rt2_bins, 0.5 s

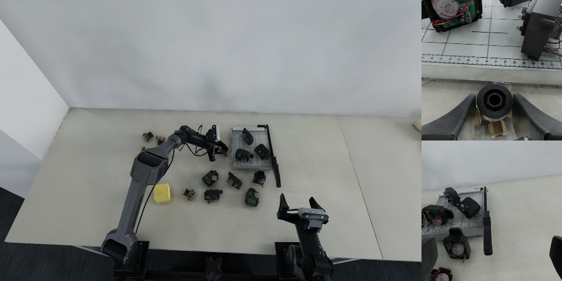R 179 -293 150, 96 0 -28, -4 -99 -13, 99. L 462 -38 6, 6 -79 -61, -100 -8 0, 31. Camera -94 -2 937, 54 2 -84, 4 -100 0

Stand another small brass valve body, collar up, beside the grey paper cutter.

0 128 128 128 128 128 128 0 129 128 124 128 128 128 214
